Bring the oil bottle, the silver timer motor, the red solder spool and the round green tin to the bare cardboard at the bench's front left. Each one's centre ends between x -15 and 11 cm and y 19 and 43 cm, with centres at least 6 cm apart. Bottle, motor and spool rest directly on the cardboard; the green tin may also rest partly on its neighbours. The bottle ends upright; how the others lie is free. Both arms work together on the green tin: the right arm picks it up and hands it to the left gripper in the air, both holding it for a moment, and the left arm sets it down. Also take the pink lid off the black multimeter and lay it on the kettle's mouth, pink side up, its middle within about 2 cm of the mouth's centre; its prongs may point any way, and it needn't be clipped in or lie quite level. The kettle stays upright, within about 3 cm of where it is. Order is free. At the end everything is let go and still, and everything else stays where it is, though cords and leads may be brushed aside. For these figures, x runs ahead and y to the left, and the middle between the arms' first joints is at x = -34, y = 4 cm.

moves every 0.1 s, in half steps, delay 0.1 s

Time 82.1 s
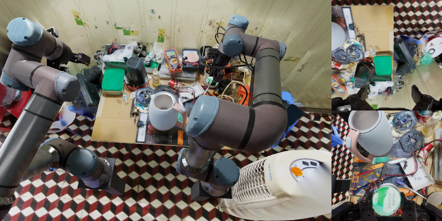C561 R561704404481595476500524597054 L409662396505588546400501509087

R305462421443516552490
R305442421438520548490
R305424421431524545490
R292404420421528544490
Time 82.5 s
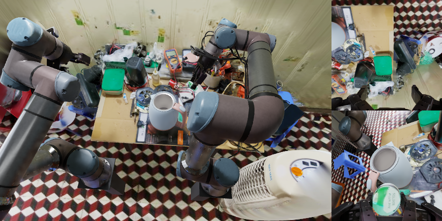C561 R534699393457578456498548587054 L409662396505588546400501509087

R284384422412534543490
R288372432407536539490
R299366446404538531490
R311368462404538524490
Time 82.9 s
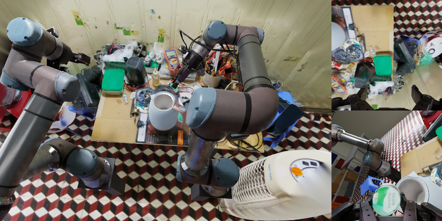C561 R509687383438550440496575566054 L409662396505588546400501509087

R328374477407536518490
R345386490412534510490
R363400500420532505490
R382416507429528499490
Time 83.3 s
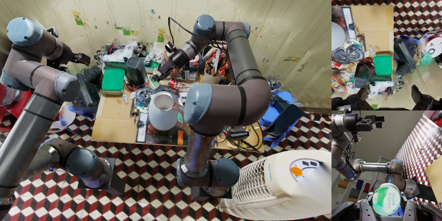C561 R487671379425520436497594534054 L409662396505588546400501509087

R400434510440524498490
R420450512450518496490
R444466512463514497490
R463480509476508499490
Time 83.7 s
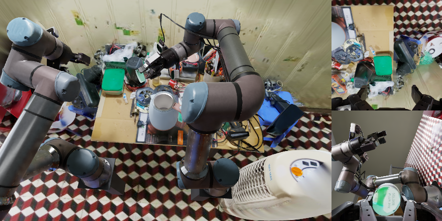C561 R475662380419504441499600508054 L409662396505588546400501509087

R478490507486506500490
R489496505493504500490
R495500503
hold
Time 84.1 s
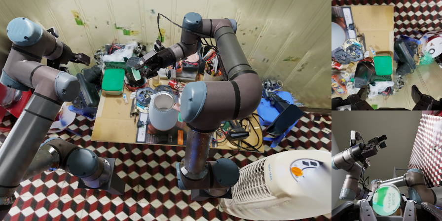C561 R472660381418500443500600501054 L409662396505588546400501509087

hold
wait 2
L506500501502502499500
L525504506504508495500
L552506512510518489500
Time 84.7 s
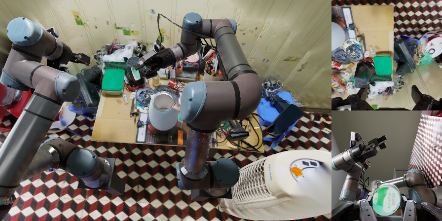C561 R471661381417500444500600500054 L410662396505588546400501509087

L586508517516532481500
L618508519524544474500
L645506513532556468500
L665500504539566464500
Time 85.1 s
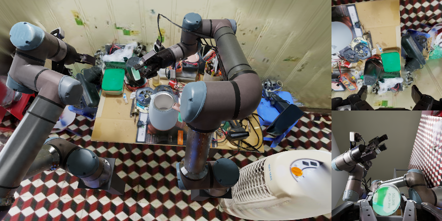C561 R471661381417500444500600500054 L418663398517585550402507520087

L677492489547574462500
L680484468551580461500
L675476448557584462500
L662472427559584463500
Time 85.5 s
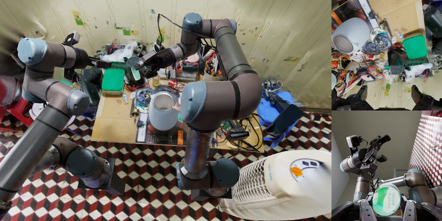C561 R471661381417500444500600500054 L439663397545571555415515550087

L644470410559580466500
L622470401556572470500
L599474401552564474500
L573478410546552479500
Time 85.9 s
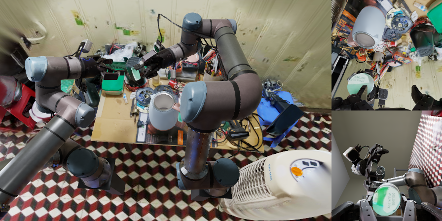C561 R471661381417500444500600500054 L457659388571549550438511578087

L550484429534538483500
L530490450521526489500
L517494471513514494500
L509498485507508496500
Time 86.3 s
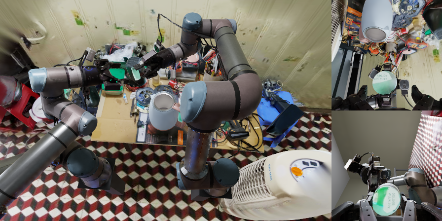C561 R471661381417500444500600500054 L464657379583536543453502588087

L505500492
L502500496
hold
hold
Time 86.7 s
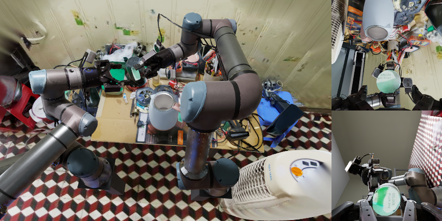C561 R471661381417500444500600500054 L465657378584534542456500590087

hold
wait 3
L507504503
L514508508
L518508510
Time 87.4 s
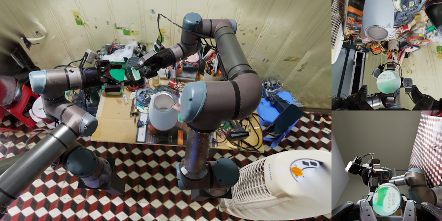C561 R471661381417500444500600500054 L465657378584534542456500590087

L521510511501500502494
L522510510501500502494
L522510510501500502494
L520510509
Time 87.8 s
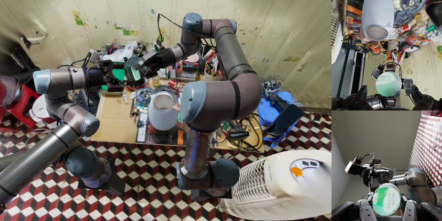C561 R471661381417500444500600500054 L468658379584534542456500590085

L520508509
L517508508
L516508507
L514506508
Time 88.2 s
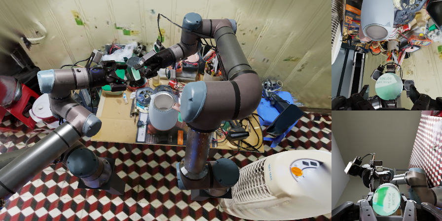C561 R471661381417500444500600500054 L470659380584534542456499590081

L513506506
L510506505
L509504504
L509504504500500500494
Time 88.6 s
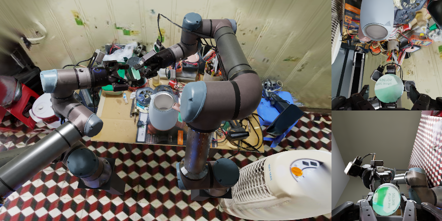C561 R471661381417500444500600500054 L471660381584534542456499590081

L508504505500500500494
L508504505500500500494
L507504503
L507504503
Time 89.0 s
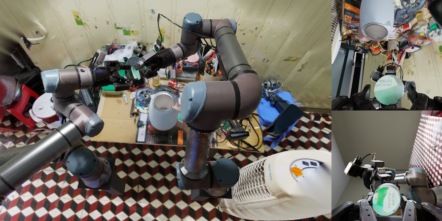C561 R471661381417500444500600500054 L472661382584534542456499590076

L507502503
L508502502
L508502502
L508502502
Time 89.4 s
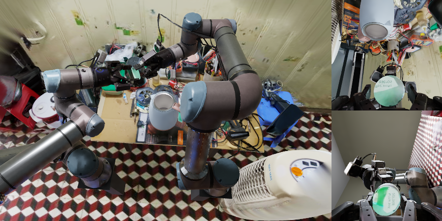C561 R471661381417500444500600500054 L473661382584535542456499590075

L507504503
L508504505
L507502503
L504502502500500500460
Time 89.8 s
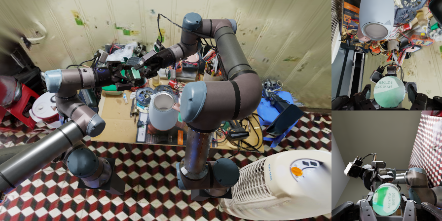C561 R471661381417500444500600500054 L474662382584535542456499590075

L504502502500500500460
L503500501500500500460
hold
L502500499500500500460
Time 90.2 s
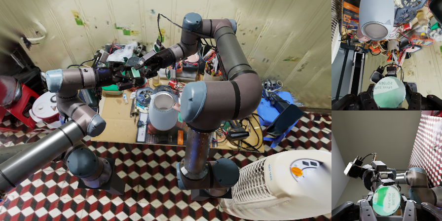C561 R471661381417500444500600500054 L474662383584535542456499590061

L502500499500500500460
L502500499500500500460
L500500500500500500460
R499500498500498500528
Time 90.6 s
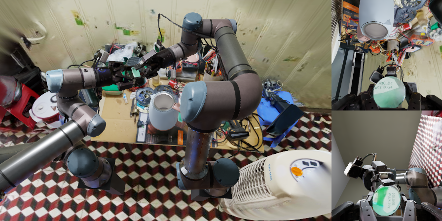C561 R471661381417500444500600500054 L474662383584535542455499590061

R500498500500498500528
R500498500500498500528
R500498500500498500528
R506496501500500500526
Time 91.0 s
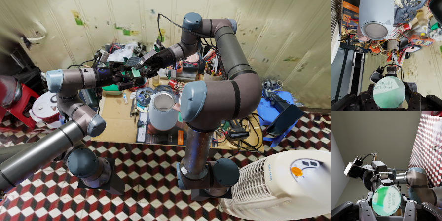C561 R471661381417500444500600500063 L475662383584535542455499590061

R512494504500500500510
R516492507
R517492508
R524488511
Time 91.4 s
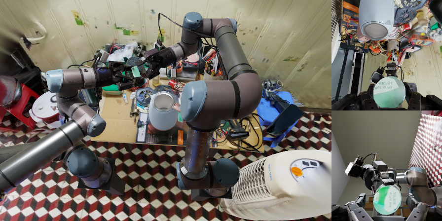C561 R472660381418500443500600500082 L474662383584535542456499590061

R527484514
R532480518
R535478518
R528482515
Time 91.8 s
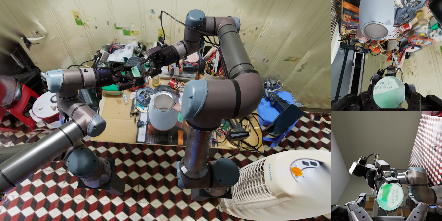C561 R475658383417500443500600500082 L474662383584535542456499590061

R521488511
R513492506
R507496503
R504498502
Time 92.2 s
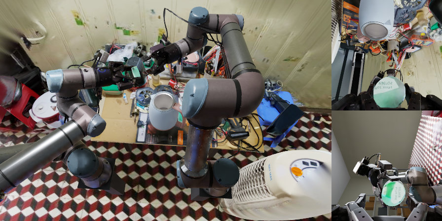C561 R478656384417500443500600500082 L474662383584535542456499590061

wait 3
L500512504497498502490
L496544517487494510490
L489594535474488523490
L475656551459480537490
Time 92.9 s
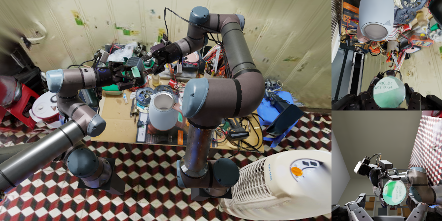C561 R478656384417500444500600500082 L474663383583536542455500589061

L453718560444474554490
L426770555431466567490
L433724540443472556490
L405748521436470563490
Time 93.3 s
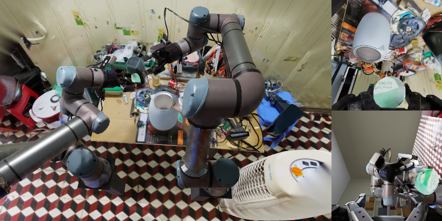C561 R478656384417500444500600500082 L470686390570560540445508583061

L375764496429470572490
L394712488443476559490
L364728462435474569490
L338728436430474577490
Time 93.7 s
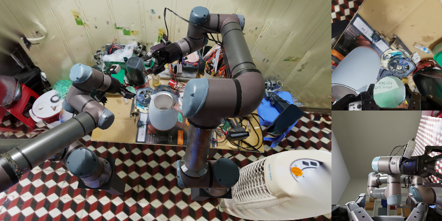C561 R478656384417500444500600500082 L458715392546584528433513573061

L364680441444480561490
L342676417439480569490
L331658398436482571490
L320642381432484573490
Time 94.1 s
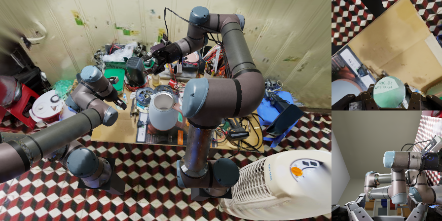C561 R478656384417500444500600500082 L441738385519598507423510563061

L323620375435486569490
L345590384443490559490
L384560408456494546490
L423536437470496531490
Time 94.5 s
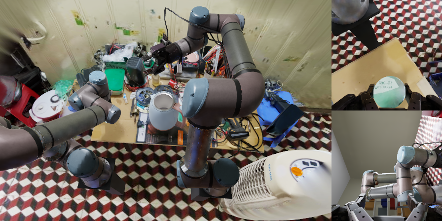C561 R478656384417500444500600500082 L421754371491598481418503557061

L454520460483498518490
L475510478490498511490
L488506489496498505490
L493504493
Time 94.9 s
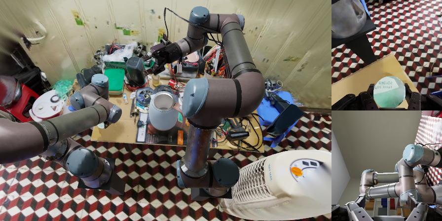C561 R478656384417500444500600500082 L414757366482594472417500556061

L495502496
L498502497
hold
hold
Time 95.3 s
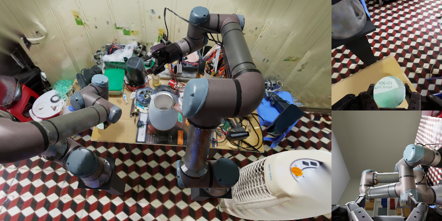C561 R478656384417500444500600500082 L413757365481594472417500555061

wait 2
L501510502
L501520502
L501528502
L500534500499502498490
L500536500
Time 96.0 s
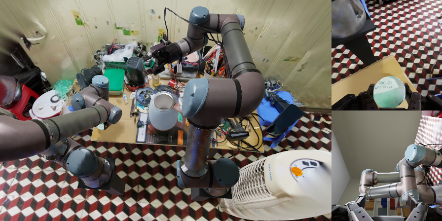C561 R478656384417500444500600500082 L413759365481594471416500555061

L500534500
L500530500
L500524500
L501518502500500500515
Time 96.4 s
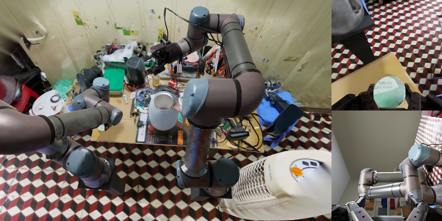C561 R478656384417500444500600500082 L413763365481594471417500556061

L501512502500500500515
L501508502500500500515
L500504500500500500515
L500502500500500500513
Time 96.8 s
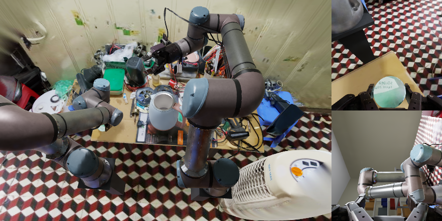C561 R478656384417500444500600500082 L413765365481594471417500556069

hold
L501488502
L501478502
L501466502
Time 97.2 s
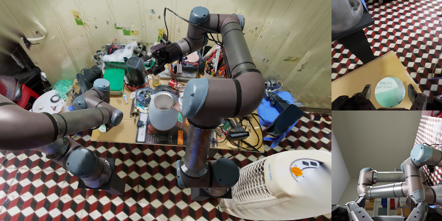C561 R478656384417500444500600500082 L413765365481594471417501556075

L502458503
L501454502
L501452502
L501462502
